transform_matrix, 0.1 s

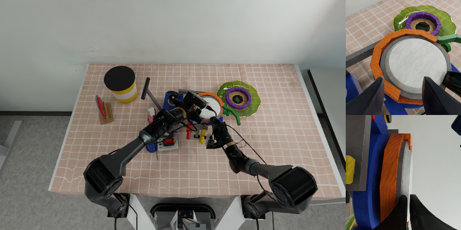R 345 -130 172, 93 35 -8, 7 3 100, 3. L 372 -45 241, 59 -52 -62, -67 -74 -1, 40. Camera -42 36 947, 47 2 -88, 1 -100 -2
right matrix: -0.354 0.072 0.932 0.345 0.935 0.029 0.353 -0.130 -0.002 0.997 -0.077 0.172; gripper: 0.003
left matrix: 0.455 -0.669 0.589 0.372 -0.416 -0.744 -0.523 -0.045 0.788 -0.007 -0.616 0.241; gripper: 0.040

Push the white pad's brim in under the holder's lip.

right matrix: -0.351 0.084 0.932 0.353 0.936 0.033 0.350 -0.129 -0.002 0.996 -0.091 0.172
left matrix: 0.454 -0.669 0.589 0.372 -0.415 -0.744 -0.524 -0.045 0.788 -0.007 -0.615 0.242
